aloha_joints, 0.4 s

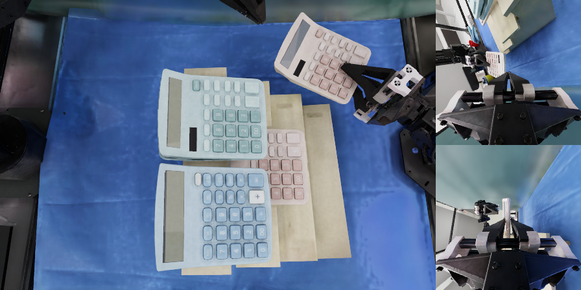R joints 7 1 82 51 -85 84, 125 -215 155, 68 73 1, 1 0 -100, 12. L joints 37 28 -26 -43 81 161, 199 -43 223, -46 -49 -74, 32 68 -65, 0. Camera -142 5 680, 24 4 -97, 1 -100 -4
[0.638, 0.493, -0.461, -0.754, 1.411, 2.802, 0.00, 0.116, 0.022, 1.437, 0.894, -1.476, 1.461, 0.17]

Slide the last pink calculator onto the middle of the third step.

[0.621, 0.313, -0.227, -0.815, 1.401, 2.772, 0.00, 0.583, -0.079, 1.453, 1.286, -1.442, 1.339, 0.00]
